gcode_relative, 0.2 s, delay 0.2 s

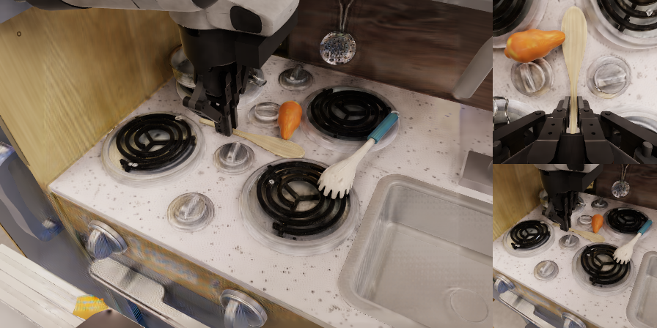R 437 22 21, 5 -1 -100, -100 -1 -5, 8. Camera 88 -213 372, 60 35 -72, 48 -88 -3

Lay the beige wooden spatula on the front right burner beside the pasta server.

G91 G1 X-5.8 Y0.3 Z12.5 A0.0 B0.0 C0.0 S0.0
